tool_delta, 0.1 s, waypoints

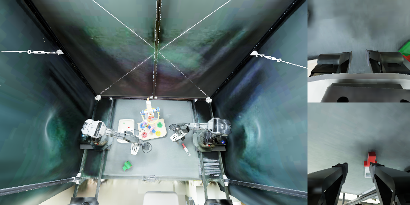R 262 1187 188, 20 90 -39, 88 1 48, 31. L -144 1185 144, -15 98 -12, -16 -14 -98, 23. Camera 1240, 2 90 44, 100 -2 0

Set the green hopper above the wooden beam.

R495503503496498500501 L496511503495494489501
